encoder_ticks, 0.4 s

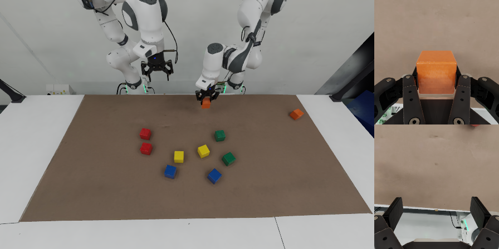R joints 45 -22 -8 -122 -3 99 35, 346 -143 289, 0 1 -100, 8 -100 -1, 87. L joints -48 -15 3 -142 1 127 -46, 338 120 114, 0 0 -100, 7 -100 0, 50. Camera 988 -29 792, -58 4 -81, 3 100 2
2557,1796,1956,661,2014,3170,2447,87,1504,1874,2077,434,2061,3496,1520,50

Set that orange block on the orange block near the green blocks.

2557,1796,1956,661,2014,3170,2447,88,1586,1888,2099,448,2068,3496,1592,10
